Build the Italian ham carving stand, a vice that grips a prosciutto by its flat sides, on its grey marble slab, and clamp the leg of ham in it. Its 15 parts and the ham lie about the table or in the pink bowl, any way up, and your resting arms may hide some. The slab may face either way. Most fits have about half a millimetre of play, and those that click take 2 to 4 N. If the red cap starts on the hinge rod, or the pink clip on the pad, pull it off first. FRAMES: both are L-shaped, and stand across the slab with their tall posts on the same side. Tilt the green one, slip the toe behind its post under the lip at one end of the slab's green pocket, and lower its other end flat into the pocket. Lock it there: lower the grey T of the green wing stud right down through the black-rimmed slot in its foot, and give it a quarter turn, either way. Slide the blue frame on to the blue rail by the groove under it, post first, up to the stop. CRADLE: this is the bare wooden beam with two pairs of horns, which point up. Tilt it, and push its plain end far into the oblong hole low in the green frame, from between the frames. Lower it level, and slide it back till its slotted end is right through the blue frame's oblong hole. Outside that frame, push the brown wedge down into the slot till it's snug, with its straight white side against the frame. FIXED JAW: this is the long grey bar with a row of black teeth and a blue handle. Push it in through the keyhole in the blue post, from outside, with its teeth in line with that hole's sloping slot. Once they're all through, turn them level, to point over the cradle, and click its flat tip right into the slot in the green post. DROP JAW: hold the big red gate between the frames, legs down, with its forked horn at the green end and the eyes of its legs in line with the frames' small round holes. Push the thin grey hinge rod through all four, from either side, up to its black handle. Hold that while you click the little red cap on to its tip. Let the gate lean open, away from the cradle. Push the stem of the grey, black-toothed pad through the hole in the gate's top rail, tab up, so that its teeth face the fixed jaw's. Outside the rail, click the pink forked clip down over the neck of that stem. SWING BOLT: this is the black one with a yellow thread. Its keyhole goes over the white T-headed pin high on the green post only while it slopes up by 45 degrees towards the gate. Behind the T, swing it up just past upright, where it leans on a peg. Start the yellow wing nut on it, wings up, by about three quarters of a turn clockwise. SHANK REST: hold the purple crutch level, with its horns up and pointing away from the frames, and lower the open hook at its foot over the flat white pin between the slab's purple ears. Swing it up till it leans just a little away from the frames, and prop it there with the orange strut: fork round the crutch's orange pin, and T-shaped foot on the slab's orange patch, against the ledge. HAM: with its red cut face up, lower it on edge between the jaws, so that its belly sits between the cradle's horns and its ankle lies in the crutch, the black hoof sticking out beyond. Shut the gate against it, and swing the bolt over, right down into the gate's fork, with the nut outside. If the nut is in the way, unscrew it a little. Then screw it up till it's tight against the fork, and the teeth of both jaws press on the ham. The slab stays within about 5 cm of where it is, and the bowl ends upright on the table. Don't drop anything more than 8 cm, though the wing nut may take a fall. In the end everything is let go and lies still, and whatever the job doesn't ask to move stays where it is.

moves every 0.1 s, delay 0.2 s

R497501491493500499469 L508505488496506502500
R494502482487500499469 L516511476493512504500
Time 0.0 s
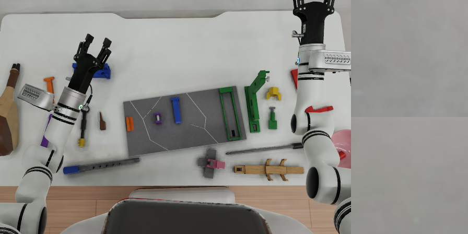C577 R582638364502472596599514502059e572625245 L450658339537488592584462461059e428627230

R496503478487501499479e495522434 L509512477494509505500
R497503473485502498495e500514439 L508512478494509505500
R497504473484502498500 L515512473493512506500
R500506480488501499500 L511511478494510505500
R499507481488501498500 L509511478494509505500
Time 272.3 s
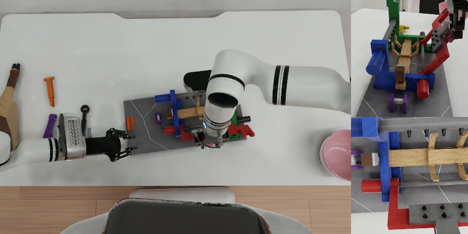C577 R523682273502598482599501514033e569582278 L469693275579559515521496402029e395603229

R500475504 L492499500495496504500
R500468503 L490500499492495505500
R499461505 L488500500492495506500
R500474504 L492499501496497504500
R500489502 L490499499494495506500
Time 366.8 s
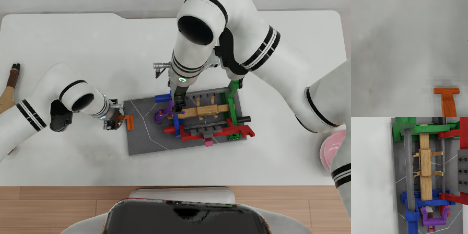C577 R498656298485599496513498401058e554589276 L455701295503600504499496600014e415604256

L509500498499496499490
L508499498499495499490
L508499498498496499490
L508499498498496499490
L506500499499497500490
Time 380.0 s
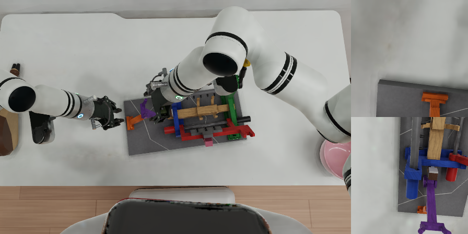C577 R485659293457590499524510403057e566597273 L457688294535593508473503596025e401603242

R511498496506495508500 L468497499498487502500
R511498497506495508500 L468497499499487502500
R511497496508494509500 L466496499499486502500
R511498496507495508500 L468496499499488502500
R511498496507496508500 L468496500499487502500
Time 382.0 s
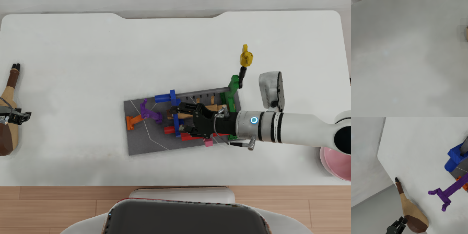C577 R501650283412545517532580450057e604617225 L392680294510596527406501533025e387591220

R509497493509499508500 L466496500502485500500
R509497494508499507500 L468497499502487500500
R508497495507500507500 L471497500502488499500
R507497495508500507500 L472497500502488499500
R506498495506500506500 L474497500502489500500
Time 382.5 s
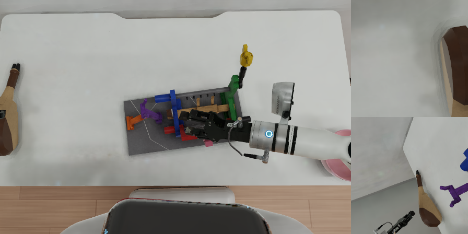C577 R505648281407530521522591466057e601620213 L376678294503595531401500510025e386590218

R505498496505500505500 L480497501501491500500
R503499497502500503500 L489499500500495500500
R505498496505500505500 L497499501
R507496495510500506500
R508497494508501507500
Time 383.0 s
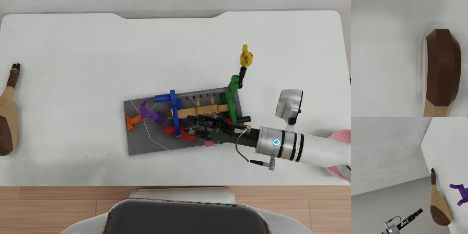C577 R508646279405520523515596478057e597622208 L366677294499595533400500496025e386589218

R504498496504500504500
R504499497503500504500
R505497496506500504500
R505497496507501505500
R506497496507501505500
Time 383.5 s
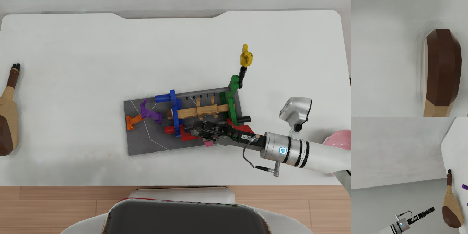C577 R511645277403509525507599492057e594624205 L366677294499595533400500496025e386589218

R504499497504500504500
R502500498
hold
hold
hold
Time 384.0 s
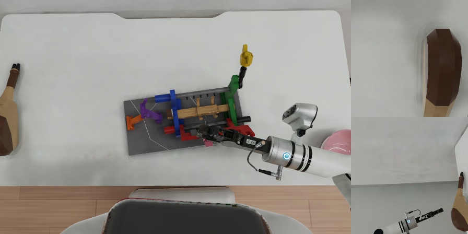C577 R513644276403501525501600500057e591625205 L366677294499595533400500496025e386589218

hold
L500505497500500499534
L499510493500500499534
L499514490500499500523
L500516489500499500506
L500516490
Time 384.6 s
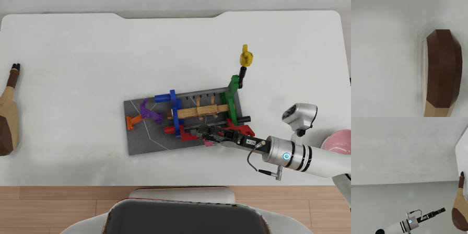C577 R513644276403501525501600500057e591625205 L366678293499594533400500496055e386590217

L500516491
L499517492
L500518493
L500520498
L500521502
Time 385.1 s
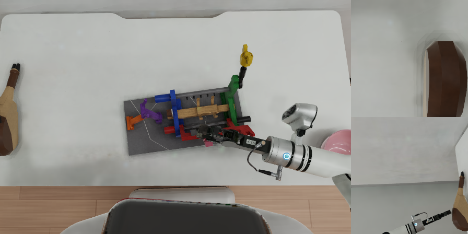C577 R513644276403501525501600500057e591625205 L366685290499594534400500496058e387594215

L501514503
L502511503
L500512503
L501513502
L501510502
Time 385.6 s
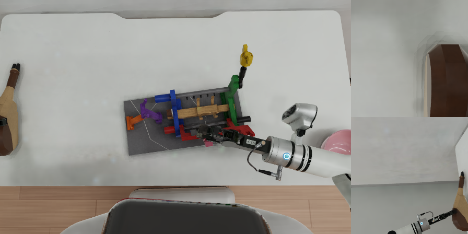C577 R513644276403501525501600500057e591625205 L365692291499594534400500495058e389598218

L501509501
L500509501
L501509501
L501509501
L501506501
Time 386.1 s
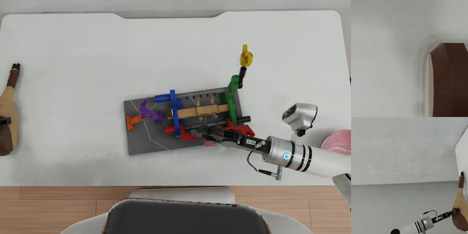C577 R513644276403501525501600500057e591625205 L365696293499594534400500495058e391600221

L501504499
L501502499
L501502498
L501502498
L501502498
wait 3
L500500500500500500460
L500500500500500500460
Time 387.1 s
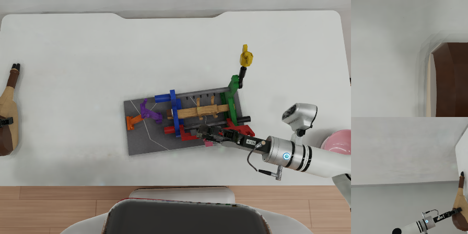C577 R513644276403501525501600500057e591625205 L365698293499594533400500495058e392601222

L500500500500500500460
L500500500500500500460
L500500500500500500460
hold
hold
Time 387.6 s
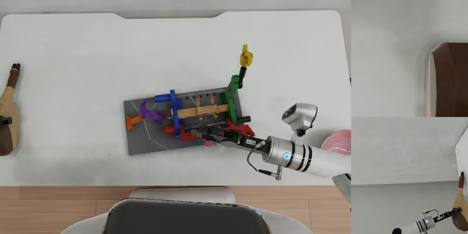C577 R513644276403501525501600500057e591625205 L365698293499594533400500496050e391600222

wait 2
L500492500
L501483499
L501477500
L500476501
L501477500
L501476500
L499484501
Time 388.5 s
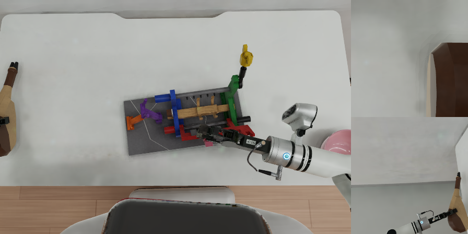C577 R513644276403501525501600500057e591625205 L368691292500595533400501495050e389597219

L497492502
L498497502
L498497502
L498497503
L499497502
hold
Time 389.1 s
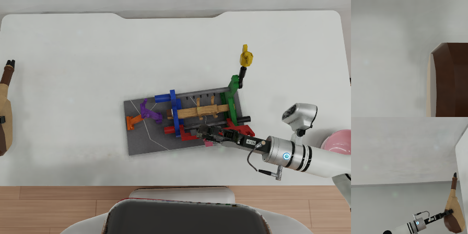C577 R513644276403501525501600500057e591625205 L368687291499594533400501495050e388595217

hold
hold
hold
L513493500500500495490
L527486499501500490490
L535483498502501487490
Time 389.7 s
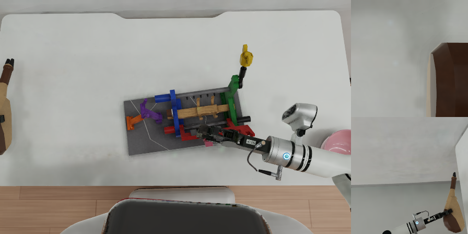C577 R513644276403501525501600500057e591625205 L368686292500594533400502495050e388594216

L523489498501501492490
L522490497501500492490
L529486498501500489490
L536483498501501487490
L524489499501501492490
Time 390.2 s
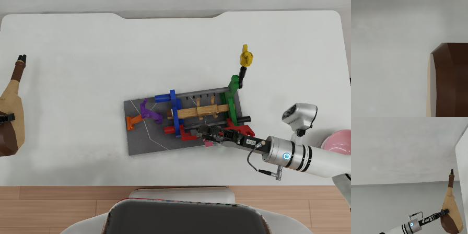C577 R513644276403501525501600500057e591625205 L382679291516592535402519496050e387593213

L524490499501501491490
L530488497501500489490
L537485498501500487490
L526490498501501491490
L526491498500501490490
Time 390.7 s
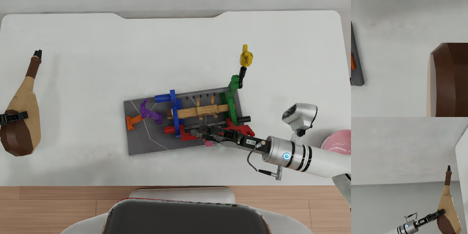C577 R513644276403501525501600500057e591625205 L396672291533587537407536498050e387593211

L532488498500501488490
L539486498501501486490
L526490499501501491490
L526491498500501490490
L533489498500501488490
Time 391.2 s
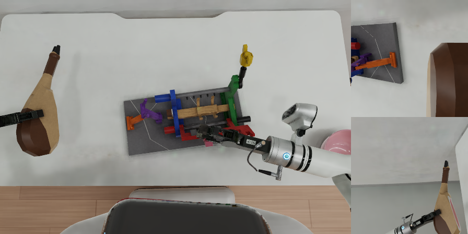C577 R513644276403501525501600500057e591625205 L410666290548579537415552500050e388595210

L540486498500501485490
L527490499500501490490
L526491499500501491490
L533489499500501488490
L541486498500502485490
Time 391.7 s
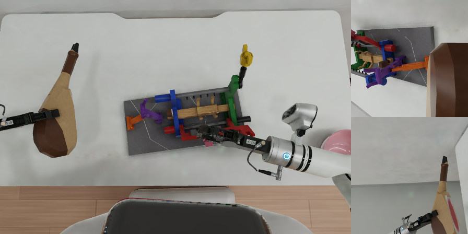C577 R513644276403501525501600500057e591625205 L423662289561570536425566500050e389598210

L527491498500502490490
L528491498500502490490
L534489498499502488490
L541487497499503485490
L528490499500502490490
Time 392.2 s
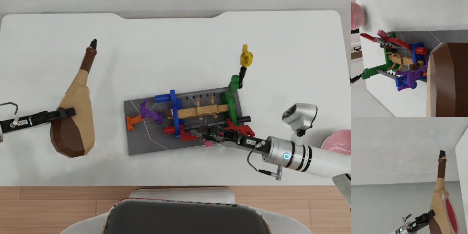C577 R513644276403501525501600500057e591625205 L437657289573558535438578501050e392602210

L528491499500502490490
L534490498499502488490
L542487497499503485490
L527491498499502490490
L527491498499502490490
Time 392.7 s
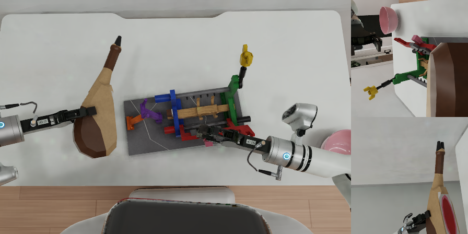C577 R513644276403501525501600500057e591625205 L452653288584544532453588502050e396608212

L533491498499503488490
L542488497499504485490
L527491498499503490490
L526491498499503490490
L533491498499503487490
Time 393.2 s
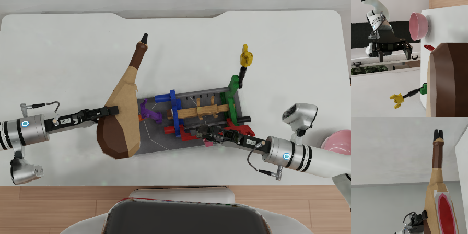C577 R513644276403501525501600500057e591625205 L466649287592529528470595502050e402614214

L539490496499504486490
L527491497499503490490
L521492498499502492490
L521493498499502492490
L521494497500503492490
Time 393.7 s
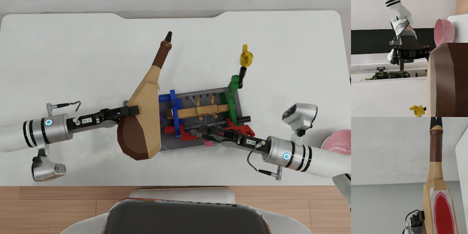C577 R513644276403501525501600500057e591625205 L479647287596514524485599501050e408619218

L518493498500502493490
L515494498499502494490
L512494498500502495490
L511494498500502495490
L511494498500501495490
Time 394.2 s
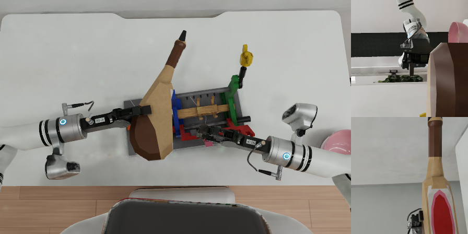C577 R513644276403501525501600500057e591625205 L486646286598506521494600500050e412622220

L511495498500501496490
L510495498500502496490
L507495498500501497490
L505495498
L503496498
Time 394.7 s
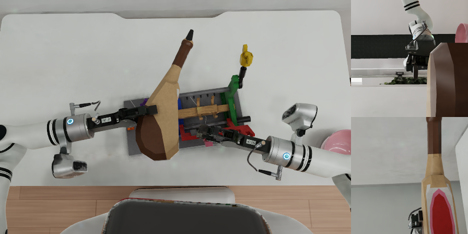C577 R513644276403501525501600500057e591625205 L489645286598502520498600500050e414623222

L503497499
L503496498
L503496498
L502497499
hold
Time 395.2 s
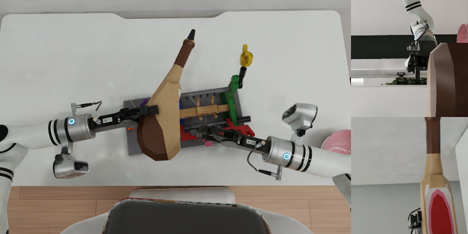C577 R513644276403501525501600500057e591625205 L490645286598501520499600500050e415623222

hold
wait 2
R494500506
R488500513
R484500515500499501500
R482500514
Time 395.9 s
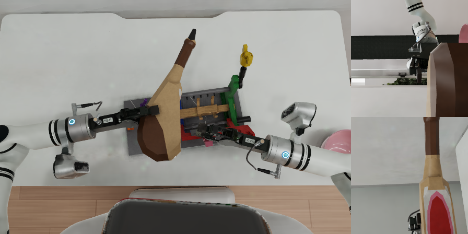C577 R512644277403501526501600500057e590626206 L490644286598500520500600500050e415623222

R481501512
R481500510
R488500506
R489500504
R488501504
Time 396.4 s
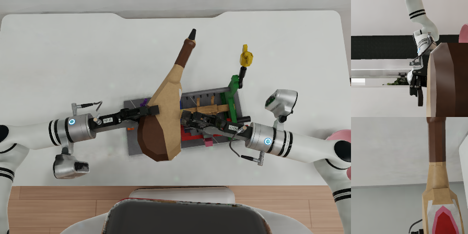C577 R503644283403500525500600500057e587628212 L490644286598500520500600500050e415623222

R488500503e502499506
R490499502e505498506
R496500501
R497500502
R495500502
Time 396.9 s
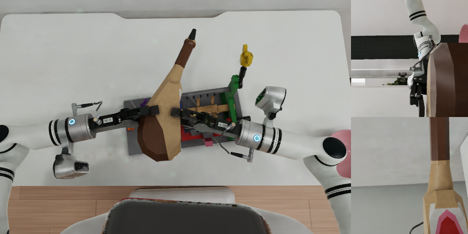C577 R498644285403500525500600499057e586629214 L490644286598500520500600500050e415623222

R493500502
R491500501
R494500501
R497499500e504498504
Re505498503
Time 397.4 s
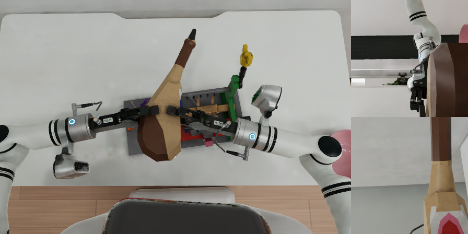C577 R496644285403500525500600500057e586629215 L490644286598500520500600500050e415623222

hold
hold
hold
R501500500501500500460
R501500500500500500460
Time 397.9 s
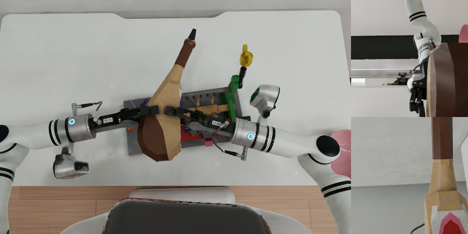C577 R495644285403500525500600499057e587629215 L490644286598500520500600500050e415623222

R500500500500500501460
R500500500500500501460
R500500501500500500460
hold
hold
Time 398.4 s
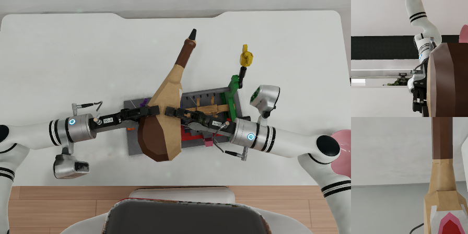C577 R495644285403500524500600500050e587629215 L490644286598500519500600500050e415623222

hold
hold
L500500500500500500514
L500500500500500500510
L500500500500500500509
hold
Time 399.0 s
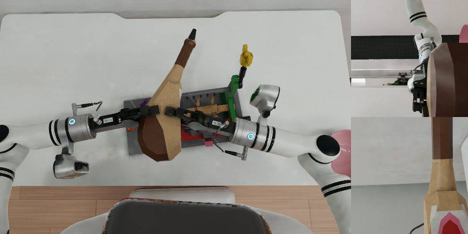C577 R495644286403500525500600500050e587629215 L490644286598499520500600500053e415623222

hold
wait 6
L490500498
L480500496
L476501496
L479501497
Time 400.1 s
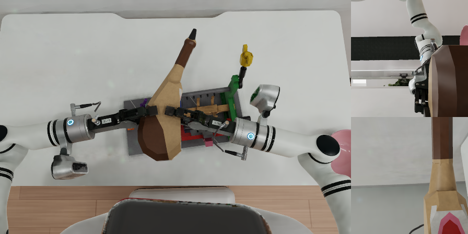C577 R495644286403500525500600500050e587629215 L489644285598499519501600501058e414623222

L483500498
L490500499
L492500499
L492500499
L491500499
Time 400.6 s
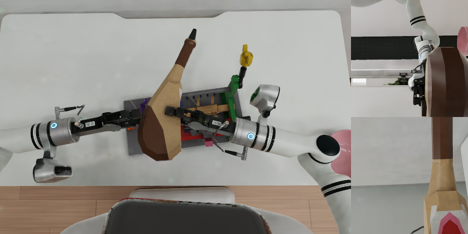C577 R495644286403500525500600500050e587629215 L481644283598499519500600500058e411621222

L491500499
L491499499
L491499499
L494500500
L497500500
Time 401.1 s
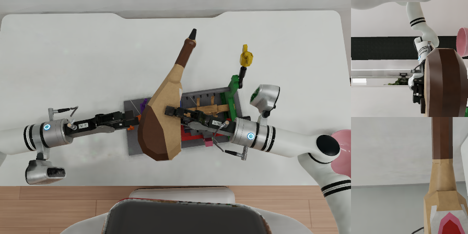C577 R495644286403500525500600500050e587629215 L477644283598499519500600500058e410620223

hold
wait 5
R501501501503499497490 L486507496499498504500
R502502502506499493490 L473513492498495508500
R503503503508499490490 L466518490497494510500
R502503501506499493490 L478512493498496507500
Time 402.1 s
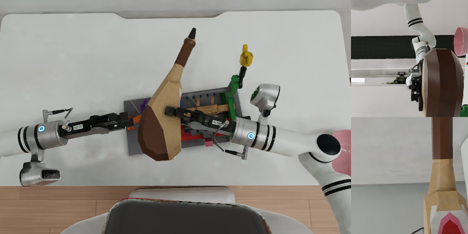C577 R496644286403502524502600503050e587628216 L473645282598503521497600500058e408619221

R502504501506499493490 L478512494498496507500
R502505502507499491490 L473515492498495509500
R503504503508498490490 L467519490497494511500
R502503502505499493490 L478512493498496507500
R502503502505498493490 L478512493498496507500
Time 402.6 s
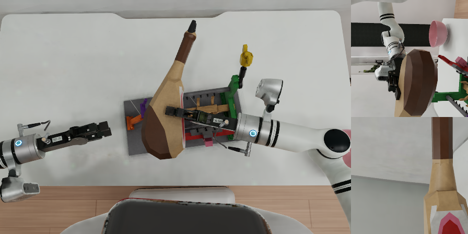C577 R497645287403512523516598515050e591626217 L459652278594518529483598495058e403615212

R503504502507498492490 L473515491498495509500
R503504503509498491490 L466518489498494511500
R502503503506499494490 L478512493498496507500
R503504503507497491490 L491505497499498502500
R504505504510496487490
